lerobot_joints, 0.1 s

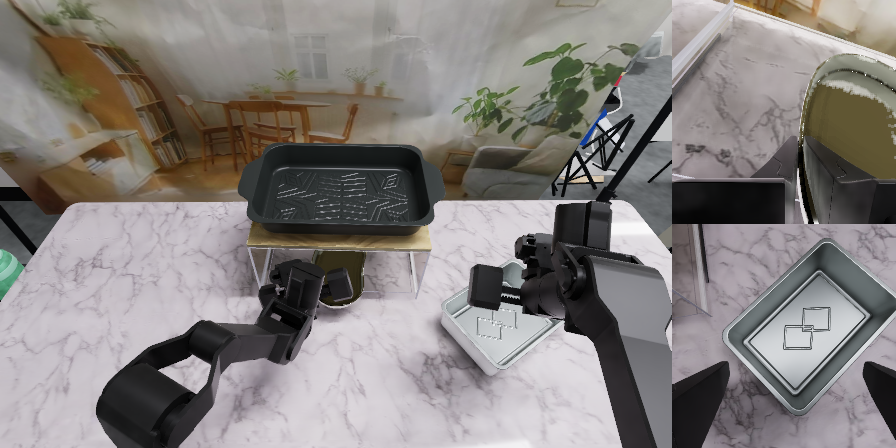R joints -15 78 74 -57 -1 -2, 321 -302 210, 48 -11 -87, -22 -98 0, 84. L joints -27 115 53 31 -20 -29, 470 51 53, 87 -6 -48, 8 -96 27, 3. Camera 12 -13 721, 68 1 -73, 1 -100 -1
{"right_j1.pos": -14.7, "right_j2.pos": 77.5, "right_j3.pos": 74.0, "right_j4.pos": -56.7, "right_j5.pos": -1.1, "right_j6.pos": -1.9, "right_grip.pos": 97, "left_j1.pos": -26.6, "left_j2.pos": 114.6, "left_j3.pos": 53.1, "left_j4.pos": 30.6, "left_j5.pos": -19.7, "left_j6.pos": -29.2, "left_grip.pos": 3}

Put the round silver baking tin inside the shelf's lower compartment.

{"right_j1.pos": -14.7, "right_j2.pos": 77.5, "right_j3.pos": 74.0, "right_j4.pos": -56.7, "right_j5.pos": -1.1, "right_j6.pos": -1.9, "right_grip.pos": 99, "left_j1.pos": -26.7, "left_j2.pos": 114.9, "left_j3.pos": 52.9, "left_j4.pos": 31.1, "left_j5.pos": -19.8, "left_j6.pos": -29.5, "left_grip.pos": 0}
